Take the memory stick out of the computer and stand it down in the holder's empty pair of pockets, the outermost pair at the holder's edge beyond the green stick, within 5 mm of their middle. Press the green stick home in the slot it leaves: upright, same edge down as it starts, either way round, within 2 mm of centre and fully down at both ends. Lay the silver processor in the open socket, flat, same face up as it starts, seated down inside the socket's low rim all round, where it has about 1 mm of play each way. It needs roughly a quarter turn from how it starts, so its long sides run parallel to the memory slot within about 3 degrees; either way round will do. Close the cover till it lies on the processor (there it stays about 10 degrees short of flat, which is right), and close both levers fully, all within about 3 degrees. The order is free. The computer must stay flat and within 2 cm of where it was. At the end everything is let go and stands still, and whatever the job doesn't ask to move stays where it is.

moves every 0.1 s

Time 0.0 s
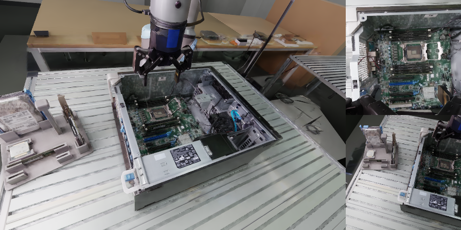C548 R504570340502600508594496533090

R501505500499492499460
R503509500499483499460
R504513500498475499460
R506516500498470498490
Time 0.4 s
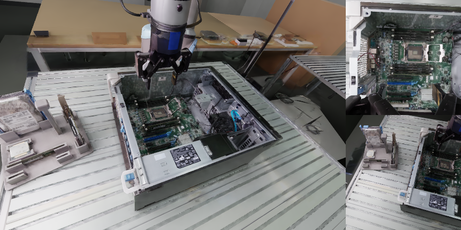C548 R505572340502600507590495543069

R506518500498467498460
R506519500498466498460
R507519500498466498468
R507519500498465499467
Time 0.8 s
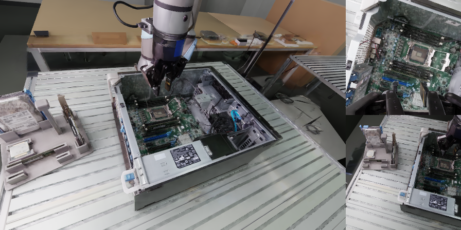C548 R506576340502600506575495566032

R507519500498465499479
R507519500498465499494
R506519500498465499500
R506519501498465499500
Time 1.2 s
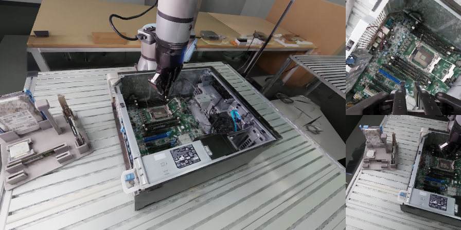C548 R508580340501600504552496585018

R506519501498465499500
R506520501498465499500
R506520500498465499500
R507521500498465499500
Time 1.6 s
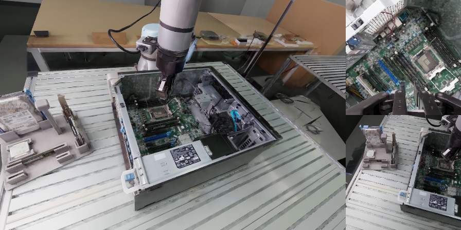C548 R509585340501600503526497597018

R507522500498465500500
R507523500499466500500
R506524500499468500500
R506524500499470500500
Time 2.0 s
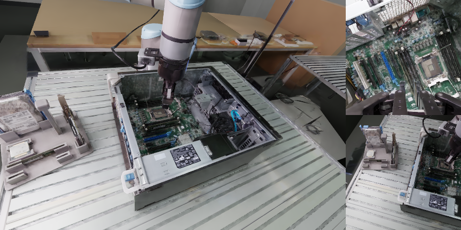C548 R510590340500600502498498600018

R505525500499473500500
R505525500499476500500
R504524501499478500500
R503519501499484500500
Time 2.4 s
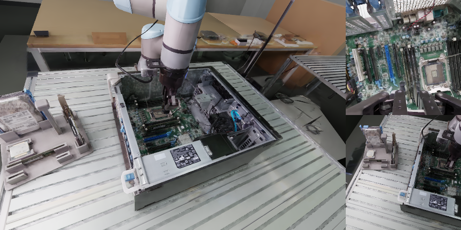C548 R512596340500600501477499597018

R502518501499487500500
R502517500500491500500
R502517500500493500500
R501516500500494500500
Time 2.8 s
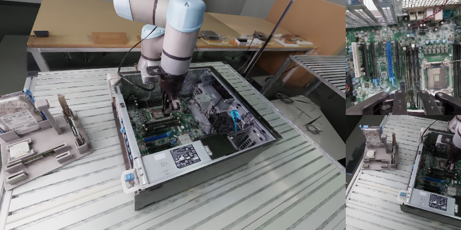C548 R512600340500600500468500595018

R501516500500495500500
R501514500500495500500
R501513500500496500500
R501512500500496500500
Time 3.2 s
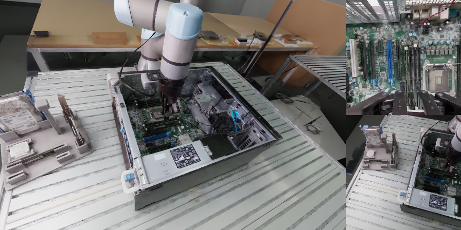C548 R512604340500600500465500594018

R501511500500496500500
R501509500500497500500
R501508500
R501507500
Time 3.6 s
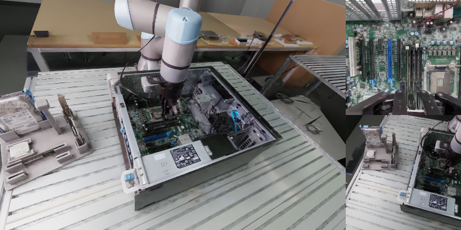C548 R512606340500600500462500593018

R500507500
R500507500
R500506500
R500506500
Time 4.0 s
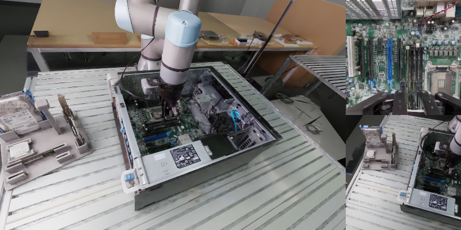C548 R512607340500600500462500593018

R500505500
R500505500
R500505500
R500505500
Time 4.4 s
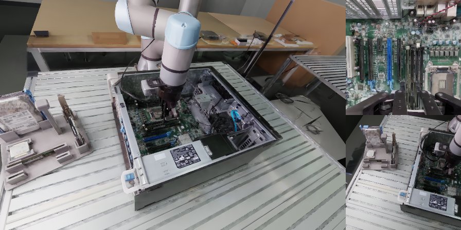C548 R512608340500600500462500593018

R500505500
R500505500
R500505500
R500505500
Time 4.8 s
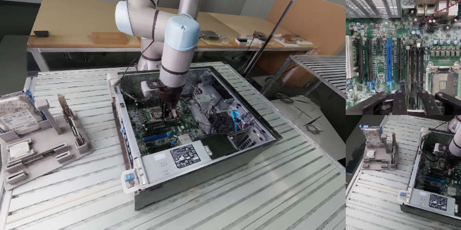C548 R512610340500600500462500593018

R500504500
R500504500
R500503500
R500502500
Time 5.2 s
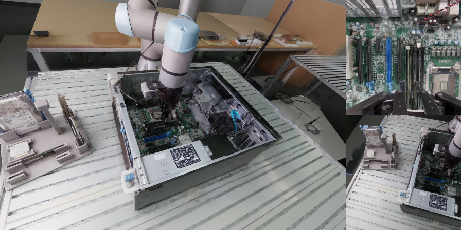C548 R512610340500600500462500593018

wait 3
R500503500
R500504500
R500506500
R501506500
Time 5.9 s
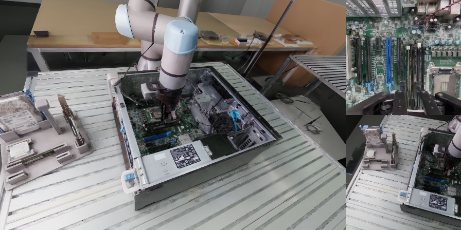C548 R512611340500600500462500592018

R501506500
R501506500
R501506500
R500505500
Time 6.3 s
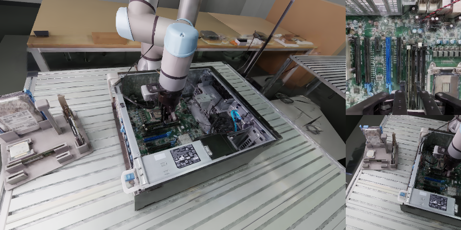C548 R512613340500600500462500592018

R500505500
R500504500
R500504500
R500504500
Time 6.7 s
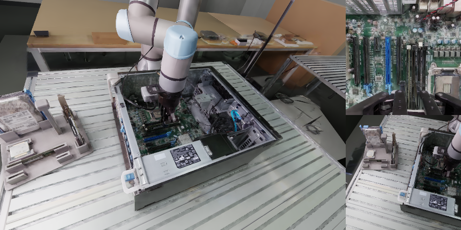C548 R512614340500600500462500592018

R500504500
R500504500
R500504500
R500504500
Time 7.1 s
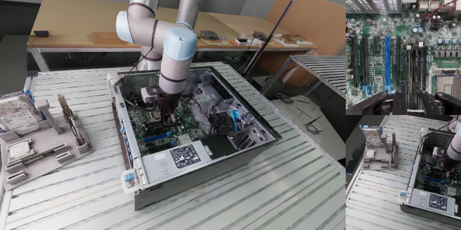C548 R512615340500600500462500592018

R500504500
R500503500
R500502500499500500482
R500501500499500500482
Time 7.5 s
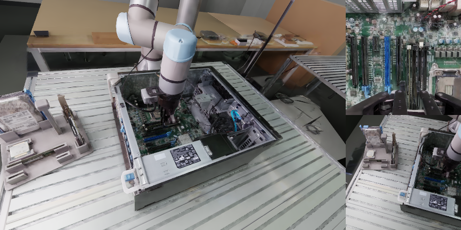C548 R512616340500600500462500592018

R500501500499500500482
hold
R500500500500500500495
hold
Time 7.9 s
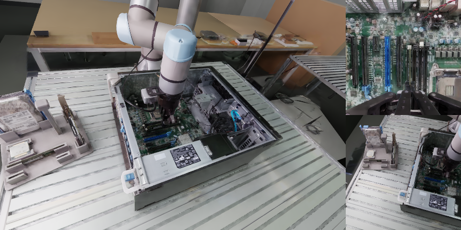C548 R512616340500600500462500592002

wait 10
R500498500
R500497500
R500496500
R500495500
R500494500
R500493500
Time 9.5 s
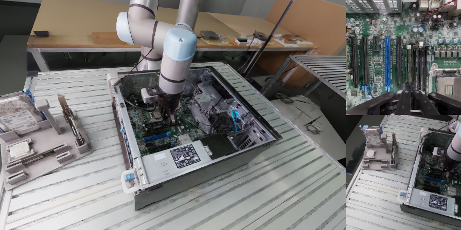C548 R513615340500600500462500592002

R500493500
R500493500
R500489499
R500486499
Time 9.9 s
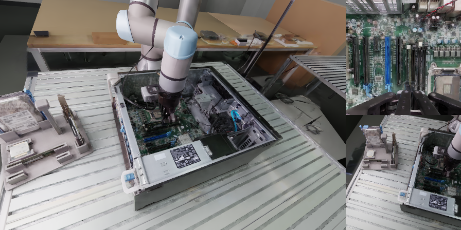C548 R512614340500600500462500592002

R500481499
R500478499
R500475499
R500474499
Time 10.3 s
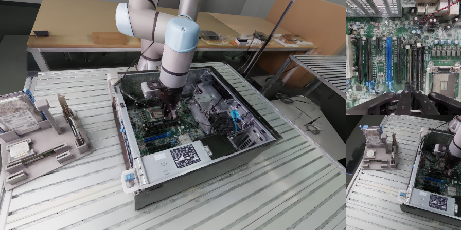C548 R513609340500600500462500592002

R500475499
R500481499
R500487499
R500492499
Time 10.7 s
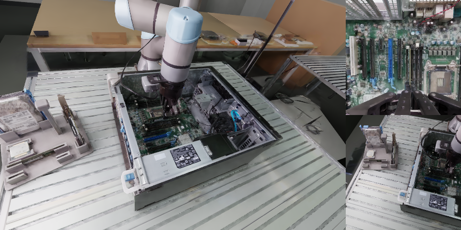C548 R513605340500600500462500592002

R500495499
R500497500
hold
hold
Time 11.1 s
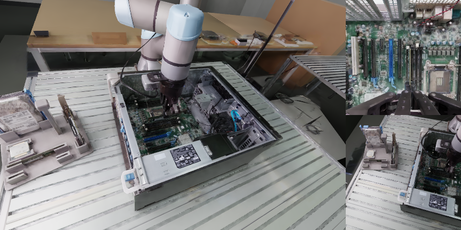C548 R513604340500600500462500592002

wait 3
R500495500
R500489500
R500484500
R500478499
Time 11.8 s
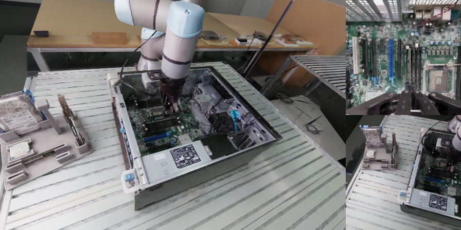C548 R513602340500600500462500592002

R500476500
R500475500
R500475500
R500475500
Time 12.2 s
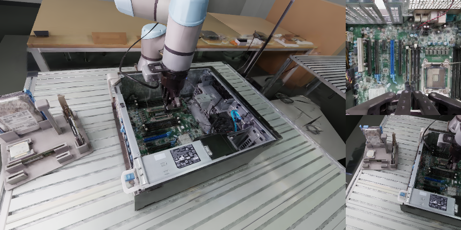C548 R513596340500600500462500592002

R499475499
R499475499
R498475499
R497475499
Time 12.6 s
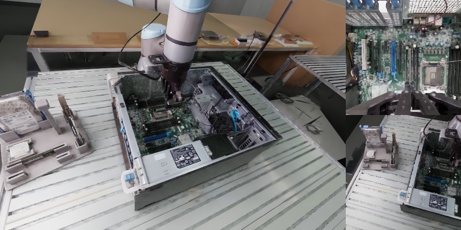C548 R513590340500600500462500592002

R496475498
R495475497
R493476496
R492477495
